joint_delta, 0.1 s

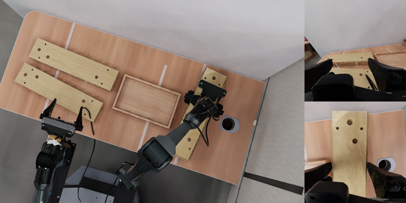R joints -33 113 -82 5 54 -24, 379 -335 77, 22 -2 -98, -12 -99 0, 100. L joints 3 1 -1 -6 19 13, 180 161 161, 97 7 -25, 4 -99 -13, 100. Camera 137 -197 1521, 12 4 -99, 33 -94 0

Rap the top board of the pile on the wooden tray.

R501501507508487499500
